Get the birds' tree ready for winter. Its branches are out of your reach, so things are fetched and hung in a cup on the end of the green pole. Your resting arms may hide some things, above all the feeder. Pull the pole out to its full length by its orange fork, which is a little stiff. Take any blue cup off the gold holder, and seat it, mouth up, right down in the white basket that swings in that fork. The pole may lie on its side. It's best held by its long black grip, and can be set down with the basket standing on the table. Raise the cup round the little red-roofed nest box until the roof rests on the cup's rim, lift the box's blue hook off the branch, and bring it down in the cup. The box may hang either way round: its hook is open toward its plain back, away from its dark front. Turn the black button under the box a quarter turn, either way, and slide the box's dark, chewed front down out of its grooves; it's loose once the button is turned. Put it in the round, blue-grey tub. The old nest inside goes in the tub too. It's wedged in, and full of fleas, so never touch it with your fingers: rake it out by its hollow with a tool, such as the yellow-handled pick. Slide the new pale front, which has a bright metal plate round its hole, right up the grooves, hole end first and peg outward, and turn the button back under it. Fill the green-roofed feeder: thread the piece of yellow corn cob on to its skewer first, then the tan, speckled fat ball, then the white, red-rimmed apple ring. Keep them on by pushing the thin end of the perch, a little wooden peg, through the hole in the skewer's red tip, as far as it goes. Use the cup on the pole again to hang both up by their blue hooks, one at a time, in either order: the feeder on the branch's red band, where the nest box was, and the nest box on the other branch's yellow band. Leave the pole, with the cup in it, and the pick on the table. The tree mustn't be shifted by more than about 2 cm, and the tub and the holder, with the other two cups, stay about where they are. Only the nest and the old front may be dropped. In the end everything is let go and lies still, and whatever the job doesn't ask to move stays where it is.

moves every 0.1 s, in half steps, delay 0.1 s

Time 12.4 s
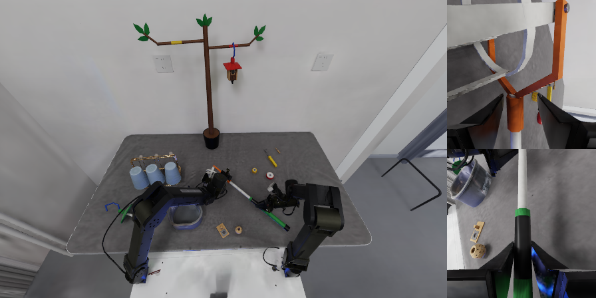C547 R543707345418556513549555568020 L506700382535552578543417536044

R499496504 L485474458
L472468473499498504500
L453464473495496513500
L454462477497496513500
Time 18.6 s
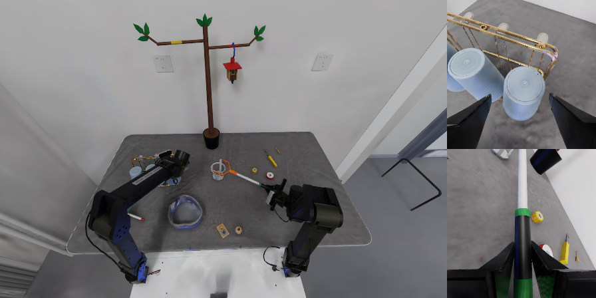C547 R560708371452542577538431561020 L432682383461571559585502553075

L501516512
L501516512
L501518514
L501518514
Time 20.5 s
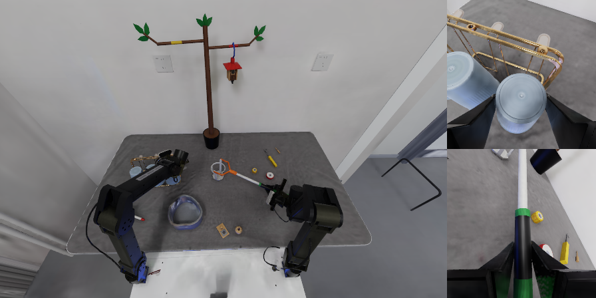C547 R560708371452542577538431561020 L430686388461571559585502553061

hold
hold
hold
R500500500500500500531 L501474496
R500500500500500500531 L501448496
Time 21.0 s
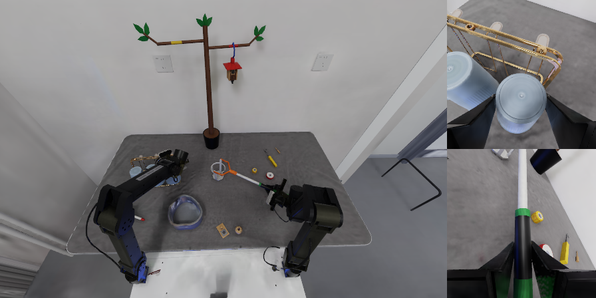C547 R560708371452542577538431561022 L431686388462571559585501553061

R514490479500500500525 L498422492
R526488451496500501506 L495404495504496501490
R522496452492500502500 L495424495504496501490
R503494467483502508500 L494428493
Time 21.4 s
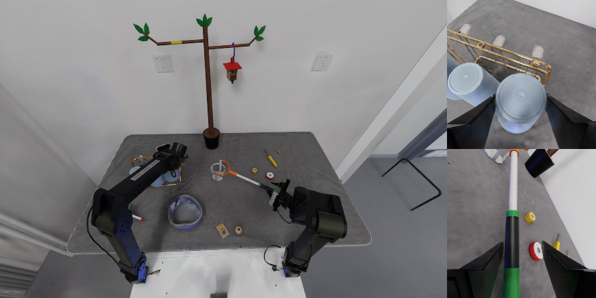C547 R563702368452538579538428558049 L431675387463573558585502552061

R490490474476506511500 L494420491
R489488478474508514500 L496418493507496503490
R481490488467512517508 L501420487507496496490
R472488496462514523508 L507416486510494490490
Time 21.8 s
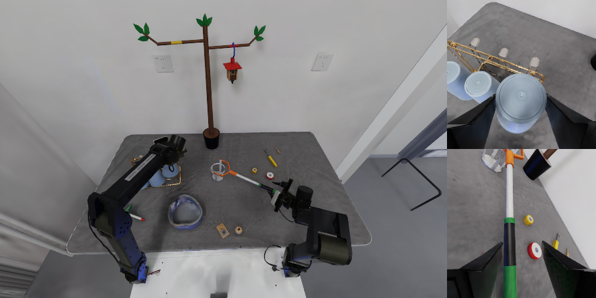C547 R562696365452541578543434561050 L432664386464573558586501552061

R477496497467514519505 L506428489510494490490
R477492497465516520506 L518454490514494481490
R471484500460518521505 L528478490516492470490
R464474504457518526507 L538482494522492460490
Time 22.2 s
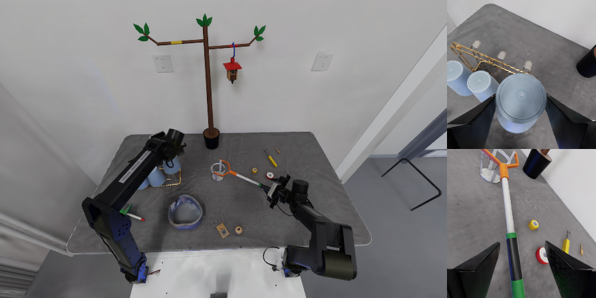C547 R556691366452547574554450568059 L435656384470574560584491553061

R466476501457520526505 L538482498524490460490
R465480499455520526508 L539480500524490460490
R466476501454520524505 L539480500524490460490
R466474501456520524507 L536480498526490458490
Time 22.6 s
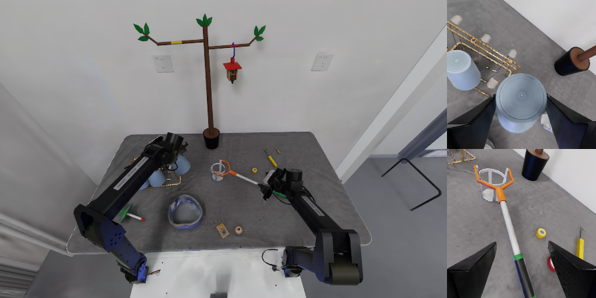C547 R549682368450554567567475570067 L443656382486574566577466554061

R465474499456520524505 L539478500526490458490
R465474499456518524507 L539476502526490458490
R466474501456518524505 L539476502526490458490
R465474499456518524507 L539476500524490458490
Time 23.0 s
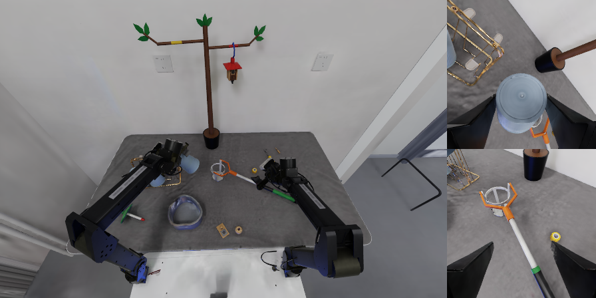C547 R541674370447560559575502566075 L450657380501568573562442553061

R463472500458520524505 L539474502526490458490
R463470500458518524506 L539474502526490458490
R464470502458518524500 L537472502525490456490
R463470500458518524506 L537470500525490456490
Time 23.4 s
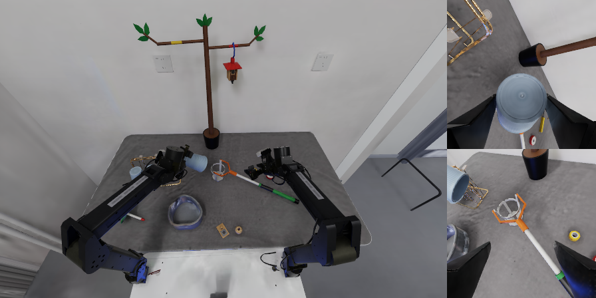C547 R534666373443564552579527554082 L458658379513558580544424548061

R461470500458516524500 L537470500525490456490
R461470500458516522505 L539470500525490456490
R464470502458516522500 L537468500525490456490
R463468500458516522505 L535466501525490456490
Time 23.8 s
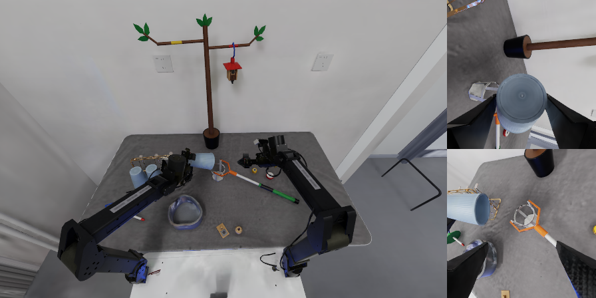C547 R526658375437564543578550538088 L466658378524545586521411541061

R464468502458516524500 L531466501525488454490
R461470500458516524500 L531466499525488454490
R462470502458516522500 L531468499525488454490
R462468502458516522500 L531470499525488454490
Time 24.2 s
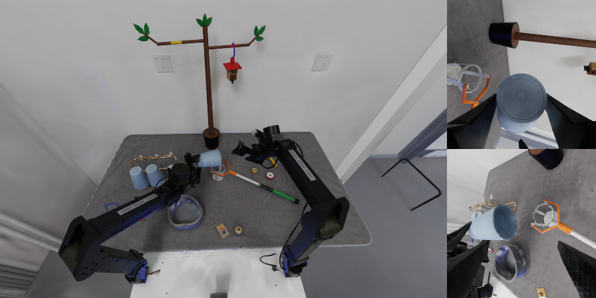C547 R518649377430562536571569518092 L474658376530529591496405531061

R466470501460516521500 L529470500523488456490
R479486498470512513500 L516468500517490468490
R482492500474510510500 L511468502516490472490
R482492502475510509500 L509474502515490474490
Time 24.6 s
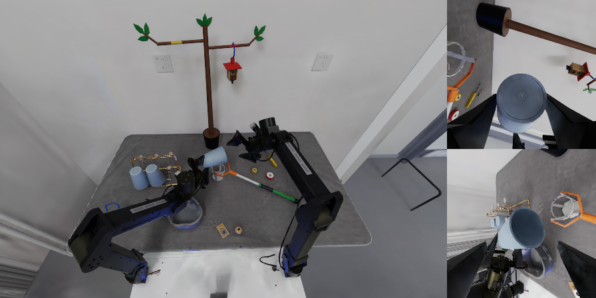C547 R512642378425559531561579499092 L480657376531513594476405522061

R482490502477508509500 L510480500513492475490
R486494501479506507500 L508476498511492477490
R492502500484504501500 L502476500511494483490
R497510497489502498500 L502480500509494484490
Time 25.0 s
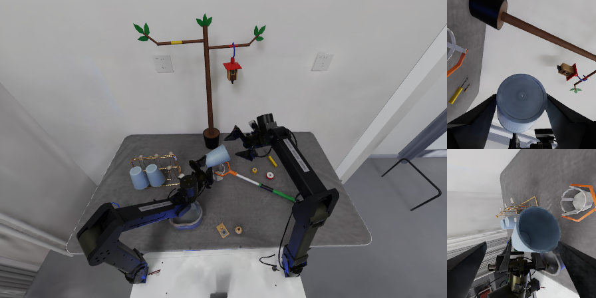C547 R508638379422556528555582488092 L483656375530505595464408516061

R501514496493502497500 L504482499508494482490
R503514497495502497500 L508482498510494479490
R504512499 L506480499512492479490
R502510500 L506480499512492479490
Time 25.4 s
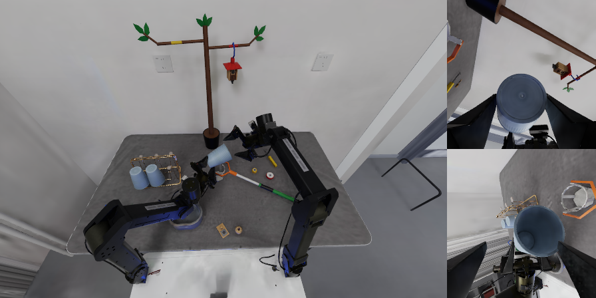C547 R508638379422556528555582486092 L486656375530499595457411513061

R502510500 L500480500509494484490
R502508500 L496482501506494490490
R502506500 L492484502503496493490
R502504500 L492486502503496495490
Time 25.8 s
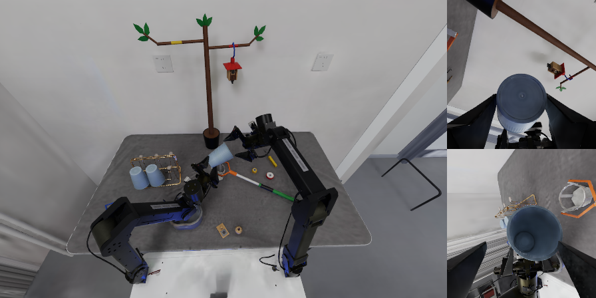C547 R508639379423558527556582484092 L487656375528495596451413509061

L494486501503496495490
L494484499503496495490
L494486501
L496490501
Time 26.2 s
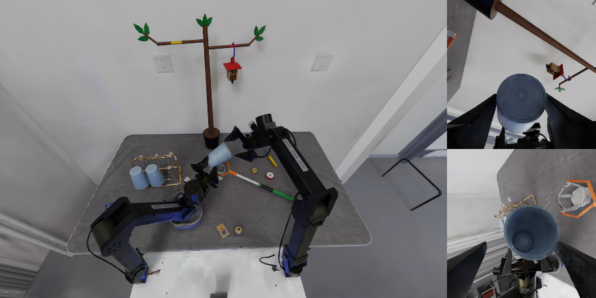C547 R508640379423558527556581484092 L487655375527494596451414508061

L498492500
L498494500
L500496500
hold
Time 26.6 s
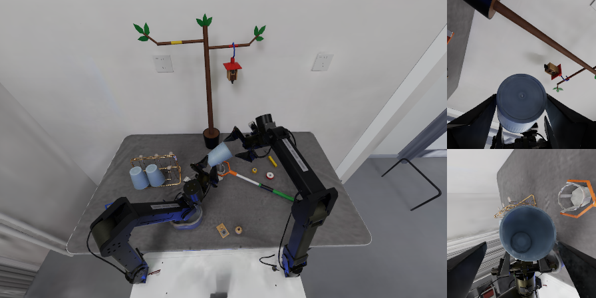C547 R508640379423558527556581484092 L486654375526493596450414508061

hold
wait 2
R489510506500504502500
R482518510501506504500
R476518513501508506500
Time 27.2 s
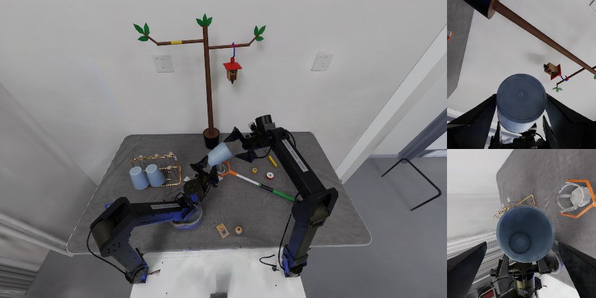C547 R507641379423558528556581484092 L486654375526493596449414507061

R486506511503506505500
R488502511503506505500
R488502509503506505500
R486506509501506506500
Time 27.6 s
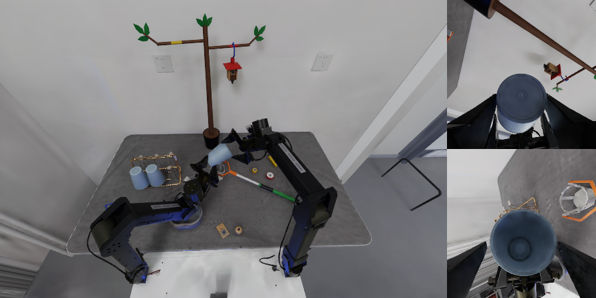C547 R505644380423556531553583483092 L486654375526493596449414507061

R488506509501506504500
R488506509503506503500
R488506509503506503500
R490500508501504504500
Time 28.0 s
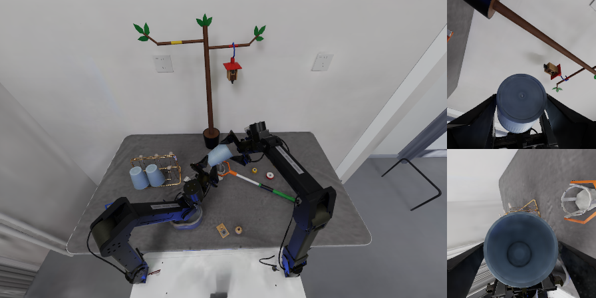C547 R503647381423555533552584481092 L486654375526493596449414507061

R495496505501504504460
R497496503500502502460
R497498503500500502460
R497498503500500502460
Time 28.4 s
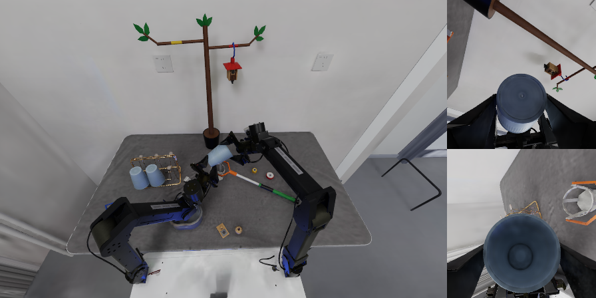C547 R502647382423554535550584481083 L486654375526493596450414508061

R497496503500500502460
R497496503
R498498502
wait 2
L500498500500500500519
L500500500500500500519
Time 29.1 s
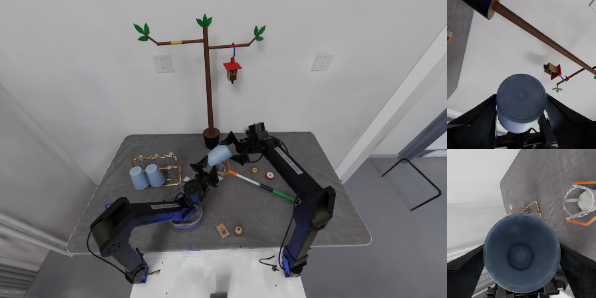C547 R502647382423554535550584481083 L486654375526493596450414507062

L500500500500500500516
hold
L500504500
L500504500
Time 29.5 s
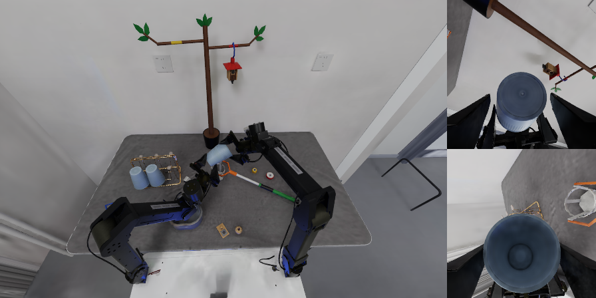C547 R502646382423553535550585481083 L486653375526492596449414507078

L500504500
L492506471
L483508442
L485506452
L479494462506496507500
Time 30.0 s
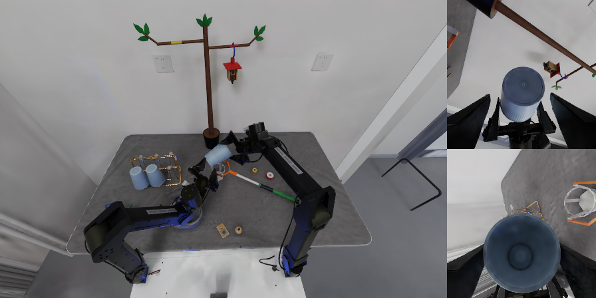C547 R502647382423553535550585481083 L485654369527493596449414508078

L472488457509494514500
L469468472516492525500
L469456497521490532500
L472454512523490538500
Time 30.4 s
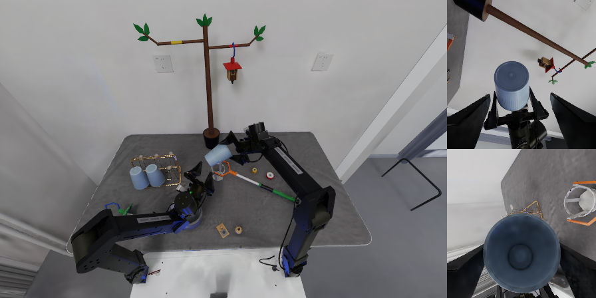C547 R502647382423553535550585481083 L481650363525489596457410501078

L476454520523492540500
L485454524525492540500
L490460529525492540500
L495464534525492540500
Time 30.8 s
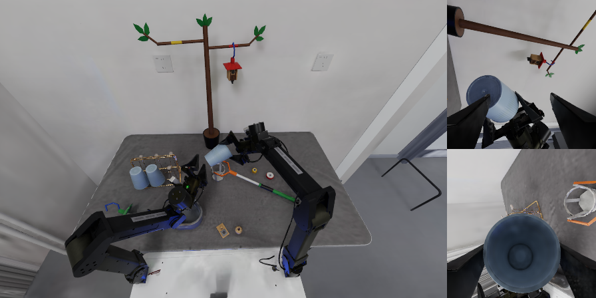C547 R502647382423553535550585481083 L476642367523480595479403485078

L498468539525492540500
L501470543525492540500
L504472544525492540500
R513516485505506485490 L504472546525494540500
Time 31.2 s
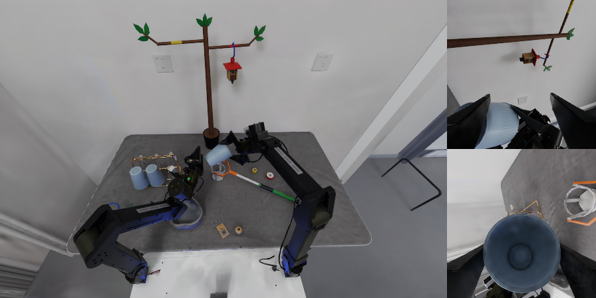C547 R502647382423553535550585481083 L476636374524472593503405470078

R526534470510510469490 L506474548525494540500
R527540474514512460490 L507476550525492540500
R524542487515512458490 L509480551525492540500
R515542503515512456490 L508480554525492540500
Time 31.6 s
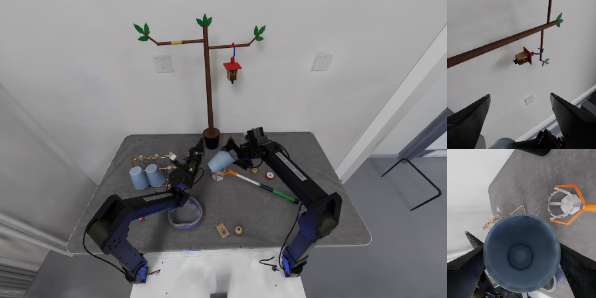C547 R505651377432562540561578483083 L476632383527465590523412459078

R509540512515510456490 L508480556525492540500
R502534520515510456490 L510482555525492540500
R501530524517510457490 L510486557525492540500
R499524525517510457490 L513488559525492540500
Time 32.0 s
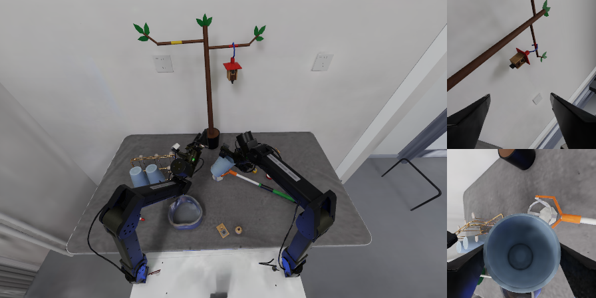C547 R505659378455574549580558486083 L477627395532457585546429447078

R498522527517508455490 L512488563525492540500
R496518529517508455490 L515492566523492540500
R496518529517508455490 L516500572521490540500
R491514535517506457490 L519508576521490540500
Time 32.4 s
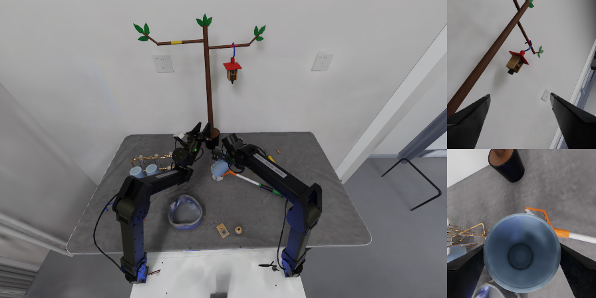C547 R503663382476578558593536489083 L479623407538451579563451440078

R485510542516506460490 L521512577519492539500
R491504533512506469490 L516514556512494528500
R487504536512506471490 L517516558511494524500
R479500545512506469490 L517514568514494526500
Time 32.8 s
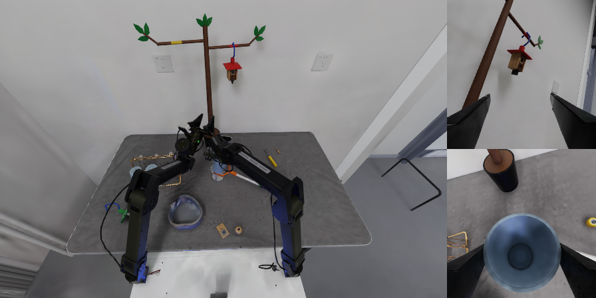C547 R499665389493576564598517490083 L482623419543450575574472438078

R476502548512504471490 L519522569510496526500
R487526534507504476490 L516528574510494526500
R495542524506504480490 L519524576512494528500
R495548522507504484490 L520528573510494528500
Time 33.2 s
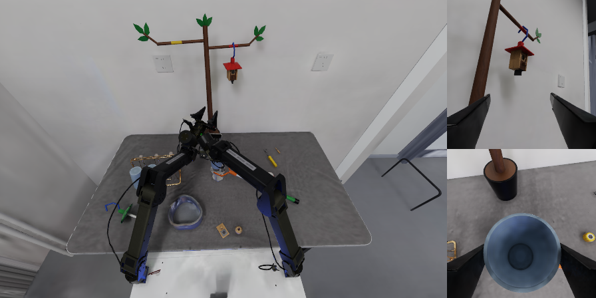C547 R494668396504573568600503491083 L486623432549449571578490439078

R497558515506504490490 L512528546504496518500
R500568510505504495490 L505526521498498509500
R504546507506504499490 L502518508
R504536507506504501490 L501514506
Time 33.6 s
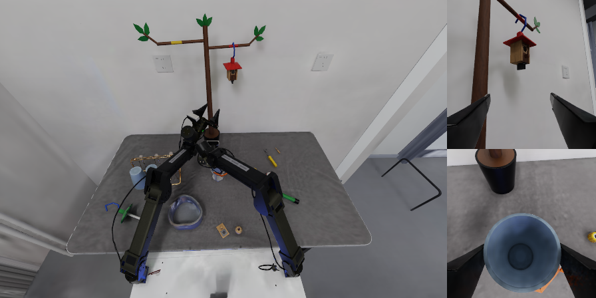C547 R493681397508572568600497491083 L487625438552451570580499440078

R504536507506504501490 L501514506
R504530507504504499490 L501512506
R504526507 L501512506
R504526507 L501510504
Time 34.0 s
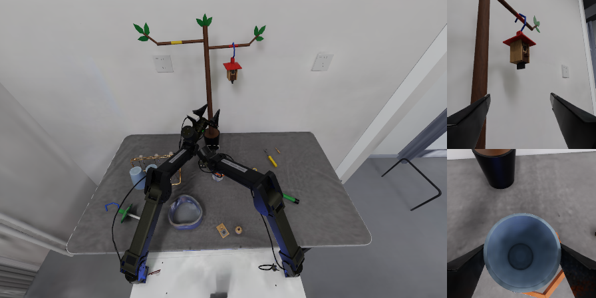C547 R493687397508572569600498491083 L487626439552451570580500440078

R503530505 L500506502
R501526504
R501518506
R501516506
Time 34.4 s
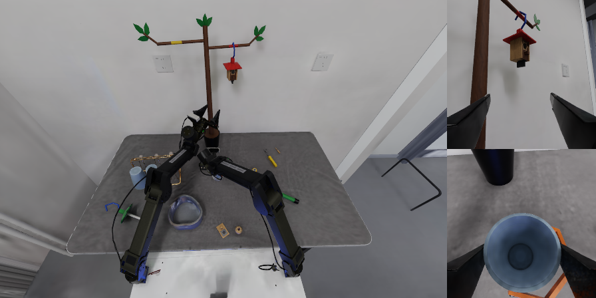C547 R493691397508572569600498490083 L488626439552452570580499440078

R501518504
R501520504
R501520504
R501514504
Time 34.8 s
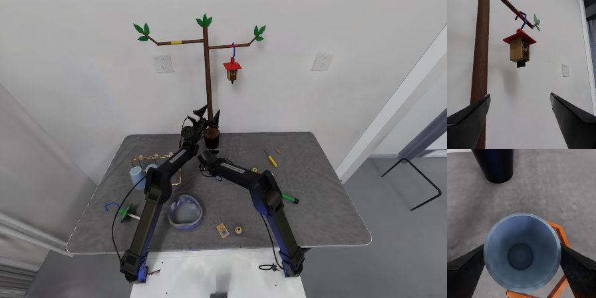C547 R493694397508571570600498490083 L488626439552452570580499440078

R501508504
R501506504
R501506504
R501506504
R501506504
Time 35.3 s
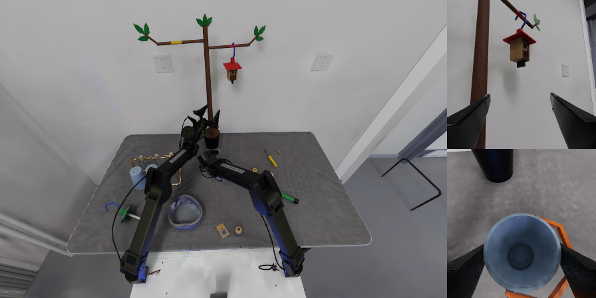C547 R493695398508571570599498490083 L488626439552452570580499440078

R500504502
R502504500
hold
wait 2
R502502500500500498514
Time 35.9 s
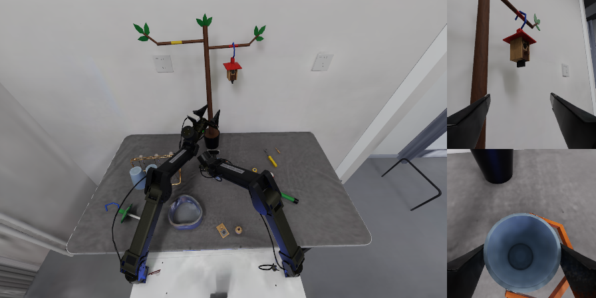C547 R493695398509570570599498490083 L488626439552452570580499440078

R502502500500500500512
R500502500500500500511
hold
R500494502
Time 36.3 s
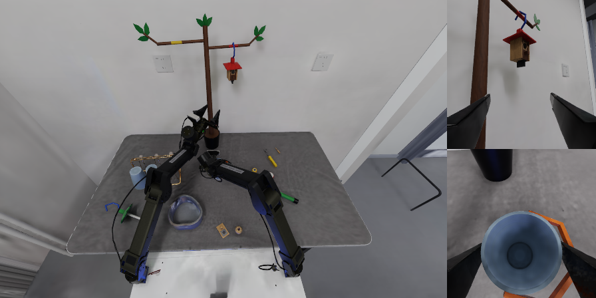C547 R493696398509571570599497490093 L488626439552452570580499440078

R500494500
R500496500
R497474478
R494452454
R506428445502494500500
R521420448504490499500
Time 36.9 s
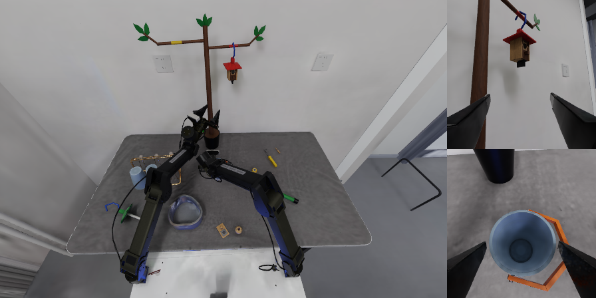C547 R492690393508570571600498491093 L488626439552452570580499440078

R548410465504480501493
R560404477507470503493
R570410483509462504489
R571420480511458504492
